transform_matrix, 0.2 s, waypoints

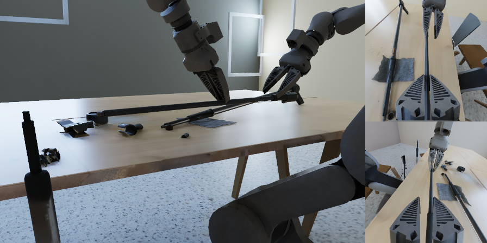R 400 -227 112, 18 73 -66, 98 -10 16, 42. L 458 -29 102, -16 -54 -82, -98 19 7, 14. Camera -95 773 206, 65 -74 -18, -75 -66 0
right matrix: -0.050 0.982 0.181 0.400 0.677 -0.100 0.729 -0.227 0.734 0.159 -0.660 0.112; gripper: 0.042
left matrix: -0.116 -0.980 -0.163 0.458 -0.818 0.187 -0.543 -0.029 0.563 0.071 -0.823 0.102; gripper: 0.014

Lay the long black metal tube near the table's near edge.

right matrix: 0.064 0.988 0.139 0.428 0.741 -0.140 0.657 -0.162 0.669 0.060 -0.741 0.131
left matrix: -0.116 -0.980 -0.163 0.458 -0.819 0.187 -0.543 -0.029 0.563 0.071 -0.824 0.102; gripper: 0.000
